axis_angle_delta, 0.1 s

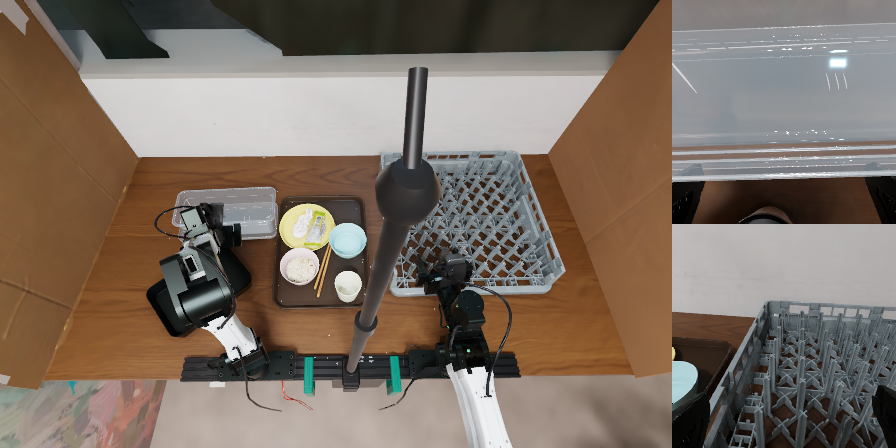R 241 -223 196, 99 12 -7, 12 -99 5, 91. L 391 392 73, 64 3 -77, 3 -100 -1, 91. Camera -140 43 1006, 51 0 -86, -1 -100 0

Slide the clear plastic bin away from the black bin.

right position: 0.0 0.0 0.0
left position: 1.6 -0.4 -0.9; rotation: -0.77 0.49 0.42 1.0
